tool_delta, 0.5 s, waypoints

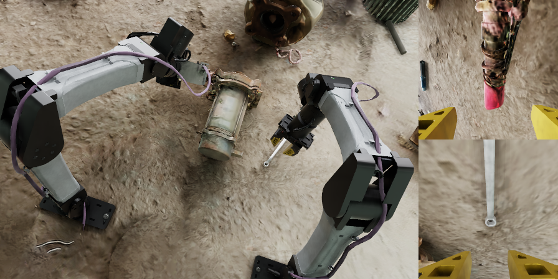R 277 661 269, -20 96 -21, 77 2 -64, 29. L -42 593 490, 17 77 61, -17 63 -75, 59. Camera 747, 8 91 40, 100 -9 0

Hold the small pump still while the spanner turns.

done
